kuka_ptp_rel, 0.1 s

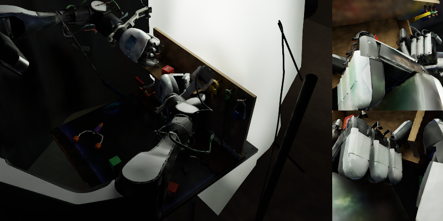R joints -16 -70 80 -84 28 -73, 593 -84 179, 69 -3 -72, -6 -100 -1, 13, tips 37 91 63, 38 51 68, 24 73 2, 39 70 -12, 51 69 -27. L joints 7 -76 114 103 -70 32, 607 152 181, 53 -3 -84, -6 -100 0, 14, tips 12 -95 85, 10 -54 85, 14 -77 23, 30 -77 13, 48 -76 3. Camera 55 -595 775, 47 58 -67, 77 -63 0

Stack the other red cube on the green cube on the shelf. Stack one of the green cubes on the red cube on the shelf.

R: PTP_REL {A1 -0.03, A2 -0.04, A3 0.19, A4 0.12, A5 0.38, A6 0.13}
R: GRIP(19.4)
L: PTP_REL {A1 0.02, A2 0.02, A3 -0.10, A4 -0.01, A5 0.09, A6 -0.01}
L: GRIP(20.5)
